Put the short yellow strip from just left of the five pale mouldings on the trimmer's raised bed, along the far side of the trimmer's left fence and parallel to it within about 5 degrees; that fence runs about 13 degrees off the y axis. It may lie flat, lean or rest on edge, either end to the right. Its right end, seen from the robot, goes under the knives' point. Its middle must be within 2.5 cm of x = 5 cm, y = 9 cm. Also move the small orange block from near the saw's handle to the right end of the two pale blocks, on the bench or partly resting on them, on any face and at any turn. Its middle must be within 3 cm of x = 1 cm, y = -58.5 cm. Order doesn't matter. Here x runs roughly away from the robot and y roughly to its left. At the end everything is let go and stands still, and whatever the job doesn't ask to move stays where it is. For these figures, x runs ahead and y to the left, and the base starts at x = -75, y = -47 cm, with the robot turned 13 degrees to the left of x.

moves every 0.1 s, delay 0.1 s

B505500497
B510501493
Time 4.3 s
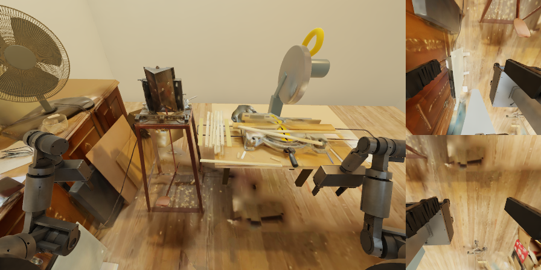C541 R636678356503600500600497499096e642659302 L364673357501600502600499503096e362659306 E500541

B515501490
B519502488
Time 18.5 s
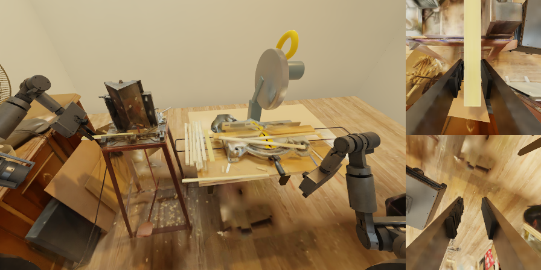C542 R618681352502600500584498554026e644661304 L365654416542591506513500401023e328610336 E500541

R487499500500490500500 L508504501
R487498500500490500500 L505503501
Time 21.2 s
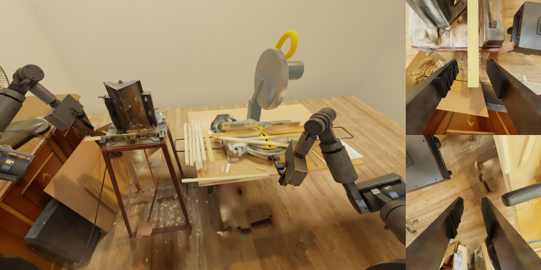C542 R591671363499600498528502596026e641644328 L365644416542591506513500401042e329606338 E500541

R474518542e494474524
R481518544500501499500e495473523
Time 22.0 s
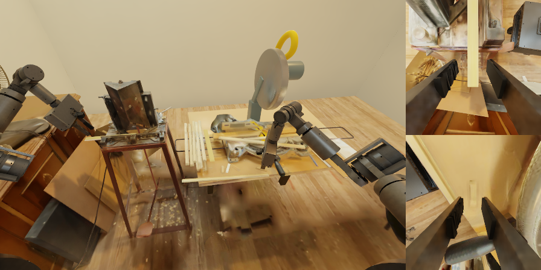C542 R580682392500600500534500594026e638627342 L365644416542591506513500401042e329606338 E500541

hold
hold
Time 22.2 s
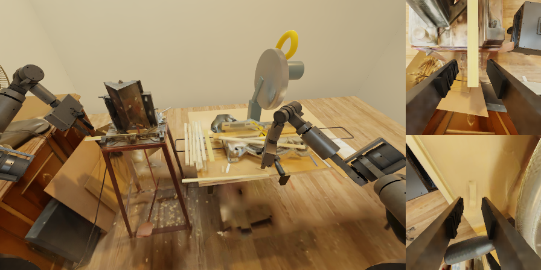C542 R580682392501600500534500594026e638626342 L365644416542591506513500401042e329606338 E500541

hold
R500505500
R500510499500499500500
R500507499
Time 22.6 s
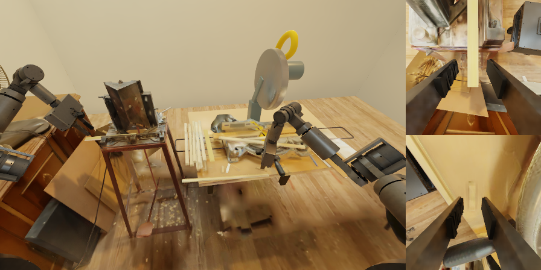C542 R580684393500600500534500594026e638627342 L365644416542591506513500401042e329606338 E500541

R500506500e491514492
R500508500500499500500e489517490
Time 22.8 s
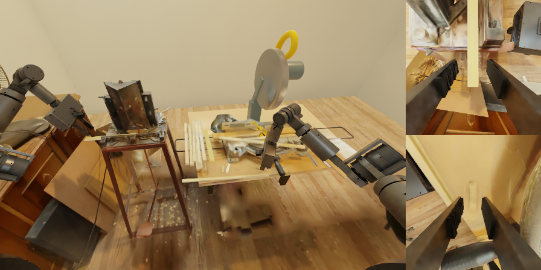C542 R581685393501600500533499594026e637629341 L365644416542591506513500401042e329606338 E500541

R498509497
R500507499
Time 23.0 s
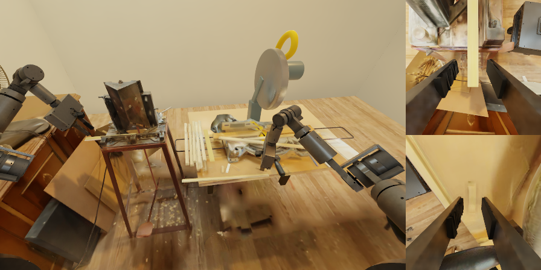C542 R580687392500600500533500595026e636631340 L365644416542591506513500401042e329606338 E500541

R500506500
R500505500e492509494
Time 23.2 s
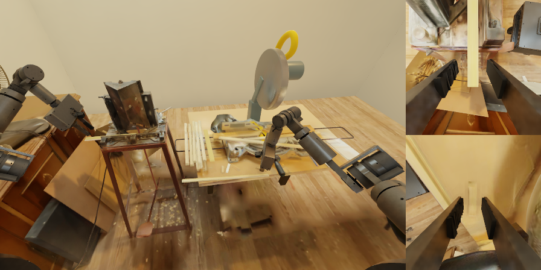C542 R580688392500600500533500595026e635632339 L365644416542591506513500401042e329606338 E500541

R500504500e491511493
R499505498
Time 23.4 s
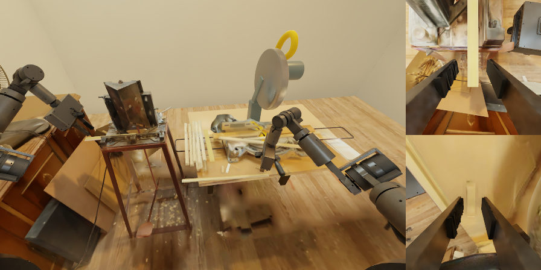C542 R581689393501600500533500595026e634634338 L365644416542591506513500401042e329606338 E500541

R500503499500500500495
R500501500500500500495
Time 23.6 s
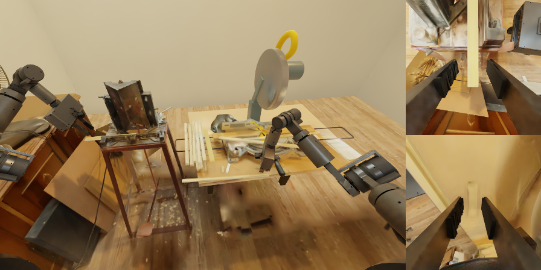C542 R580690392500600500533500595024e633635337 L365644416542591506513500401042e329606338 E500541

R500500500500500500495
R500500500500500500495
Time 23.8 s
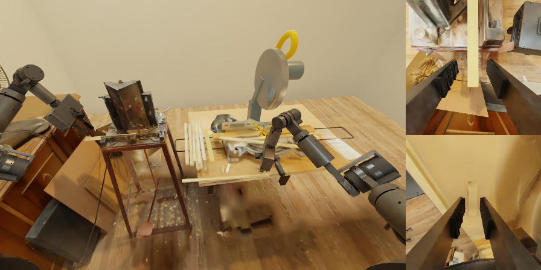C542 R580690392500600500533500595019e633635337 L365644416542591506513500401042e329606338 E500541

R500500500500500500495
R500500500500500500495
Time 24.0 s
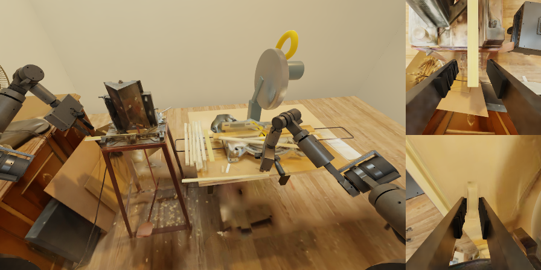C542 R580690392500600500533500595016e633635337 L365644416542591506513500401042e329606338 E500541

R500500500500500500495
R500500500500500500495
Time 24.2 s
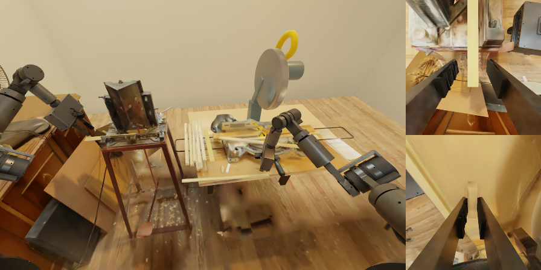C542 R580690392500600500533500595012e633635337 L365644416542591506513500401042e329606338 E500541

R500500500500500500495
R500500500500500500495
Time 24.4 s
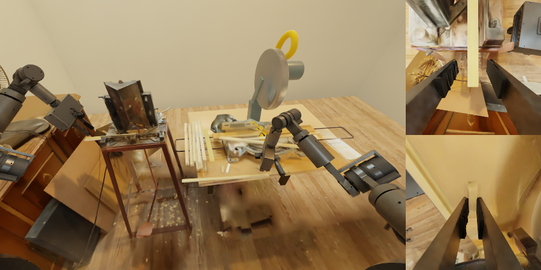C542 R580690392500600500533500595011e633635337 L365644416542591506513500401042e329606338 E500541

R500500500500500500495
R500500500500500500495
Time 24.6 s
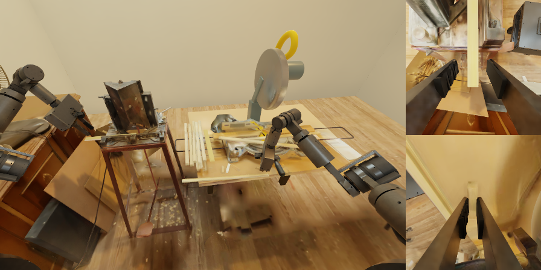C542 R580690392500600500533500595010e633635337 L365644416542591506513500401042e329606338 E500541

R500497500500500500508
R500493500
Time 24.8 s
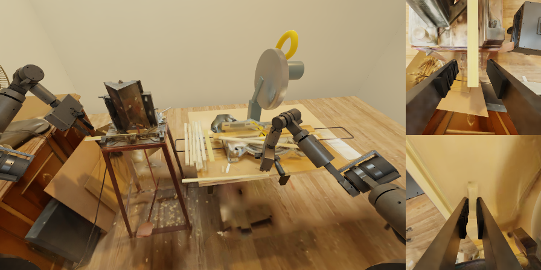C542 R580690392501600500533500595010e633635337 L365644416542591506513500401042e329606338 E500541

R500489500
R500488500e491503498
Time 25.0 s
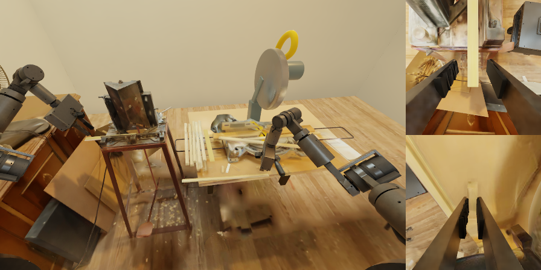C542 R580688392501600500532500595011e633635338 L365644416542591506513500401042e329606338 E500541

R500493501e491504497
R498499499
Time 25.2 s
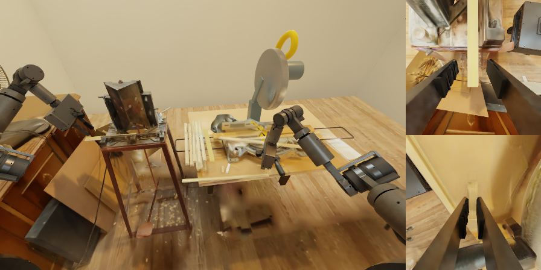C542 R581686392501600500533500595011e632635337 L365644416542591506513500401042e329606338 E500541

hold
hold
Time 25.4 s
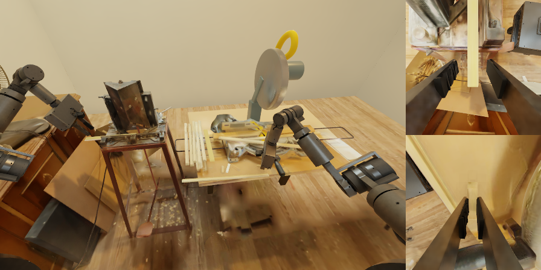C542 R580685392500600500532500595011e630635337 L365644416542591506513500401042e329606338 E500541

R480501499e487496504
R439502497499499501500e459486510
R413500494500499500500e440478513
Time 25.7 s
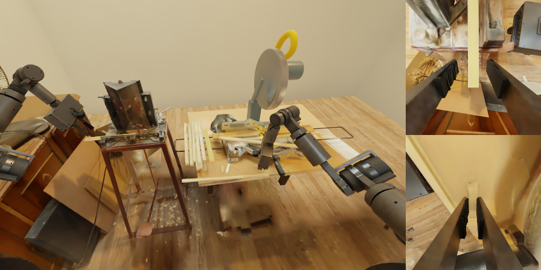C542 R573686392500600499533501595011e626633338 L365644416542591506513500401042e329606338 E500541

R431498494e451480509
R471498497e479490503
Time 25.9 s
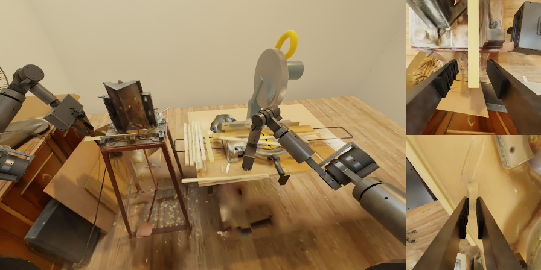C542 R555686391500600499532501595011e615629341 L365644416542591506513500401042e329606338 E500541

R495499500
hold
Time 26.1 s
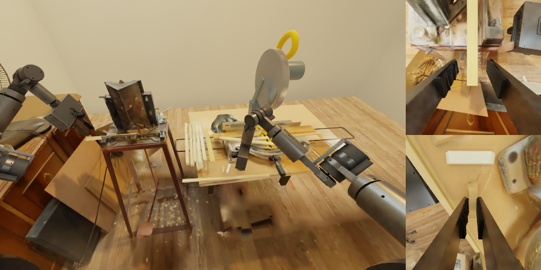C542 R551686391500600500532500595011e611628342 L365644416542591506513500401042e329606338 E500541

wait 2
R500506500
R500511500
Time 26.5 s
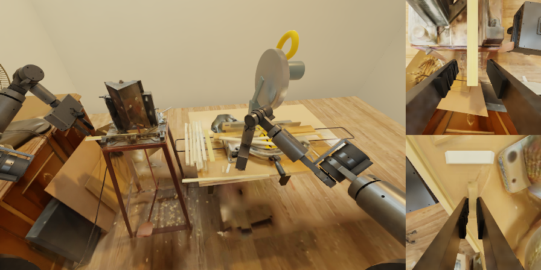C542 R551686391500600500532500595011e611628342 L365644416542591506513500401042e329606338 E500541

R500510499
R500506499e494509493
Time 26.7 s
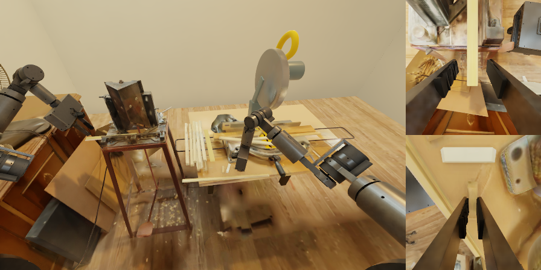C542 R551688391500600500532500595011e611629341 L365644416542591506513500401042e329606338 E500541

R500503500500500500516e494507494
R499501499500500500516
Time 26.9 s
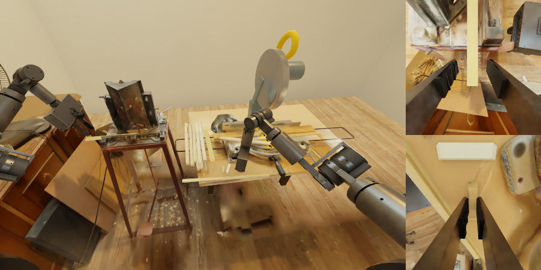C542 R551689391501600500532500595016e610630340 L365644416542591506513500401042e329606338 E500541

hold
hold
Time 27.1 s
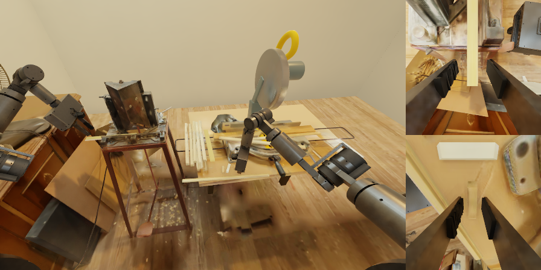C542 R551690391501600500532500595026e610631339 L365644416542591506513500401042e329606338 E500541

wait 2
R500495500
R500490500
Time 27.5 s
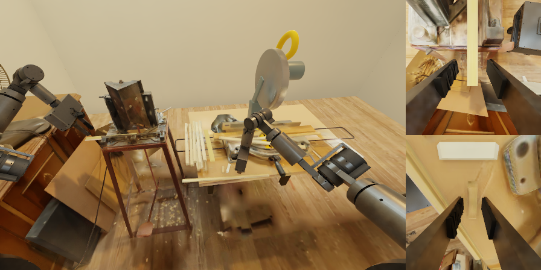C542 R551689391501600500532500595026e609630340 L365644416542591506513500401042e329606338 E500541

R499488500
R499487500e493501498
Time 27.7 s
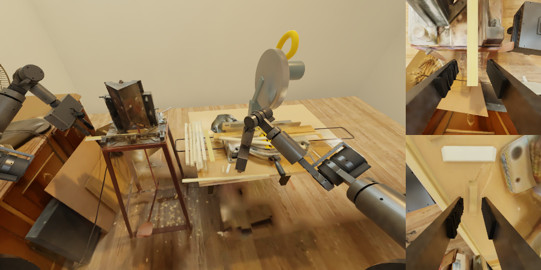C542 R551687391501600500532500595026e609630340 L365644416542591506513500401042e329606338 E500541

R500486500e492502497
R499487498
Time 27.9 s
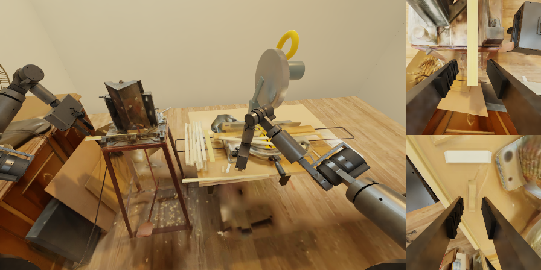C542 R552684391501600500532499595026e608629340 L365644416542591506513500401042e329606338 E500541

R500488498
R500487497
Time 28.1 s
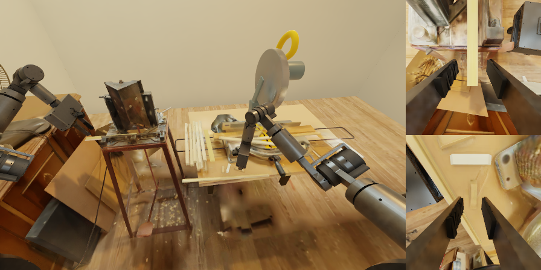C542 R551681390501600500532500595026e607629340 L365644416542591506513500401042e329606338 E500541

R500487496
R500488496e493503496
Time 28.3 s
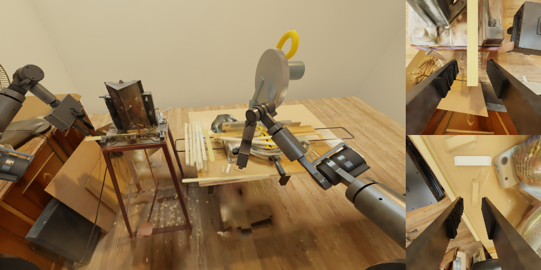C542 R551678389501600500532500595026e607629340 L365644416542591506513500401042e329606338 E500541

R501493498e493504495
R498499498
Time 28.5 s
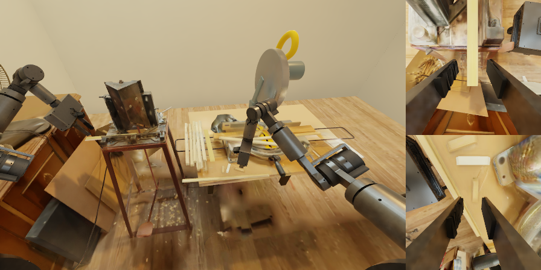C542 R552676389501600500532499595026e606629340 L365644416542591506513500401042e329606338 E500541

hold
hold
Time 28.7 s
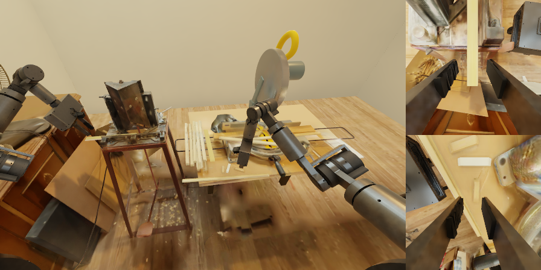C542 R552676389501600500532500595026e606629339 L365644416542591506513500401042e329606338 E500541

hold
hold
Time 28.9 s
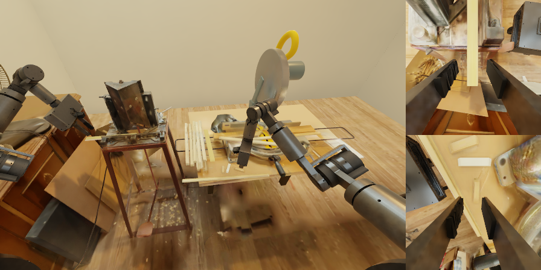C542 R551676389501600500532500595026e606629339 L365644416542591506513500401042e329606338 E500541

hold
hold
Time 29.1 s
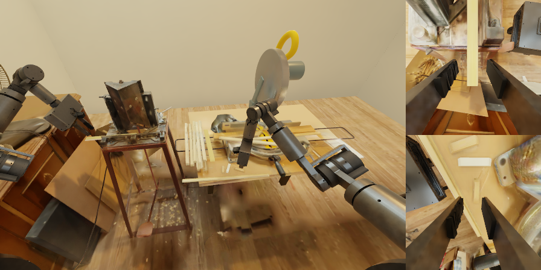C542 R551676389501600500532500595026e606629339 L365644416542591506513500401042e329606338 E500541

hold
hold
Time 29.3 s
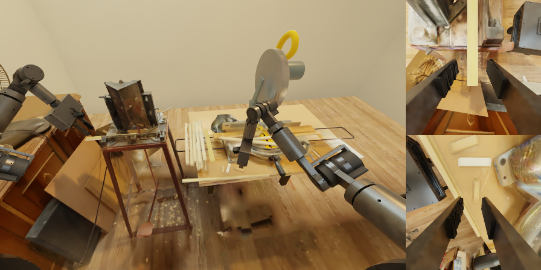C542 R551676389501600500532500595026e606629339 L365644416542591506513500401042e329606338 E500541

hold
hold
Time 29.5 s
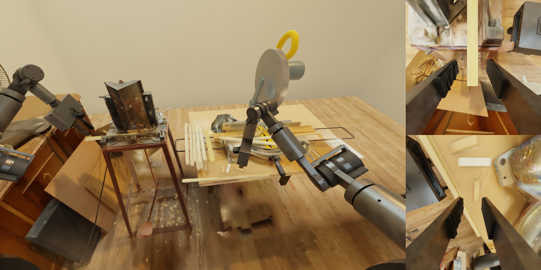C542 R551676389501600500532500595026e606629339 L365644416542591506513500401042e329606338 E500541

hold
hold
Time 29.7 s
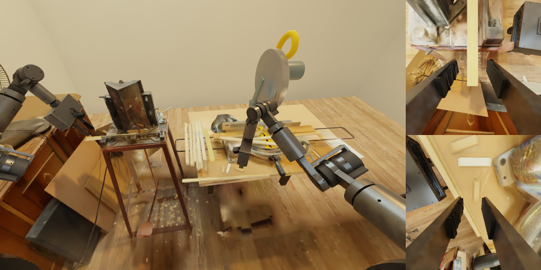C542 R551676389501600500532500595026e606629339 L365644416542591506513500401042e329606338 E500541

done
